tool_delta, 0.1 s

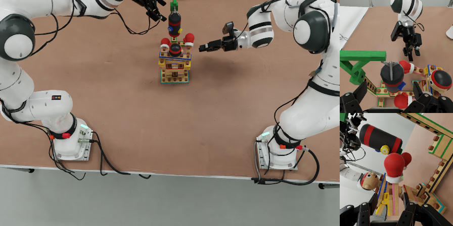R 154 951 717, -98 12 -13, 5 91 42, 55. L -26 798 804, 71 71 3, 3 2 -100, 89. Camera 1138, -1 93 36, 100 1 0

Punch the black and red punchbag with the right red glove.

R502506503501500500499 L499500499500500500499
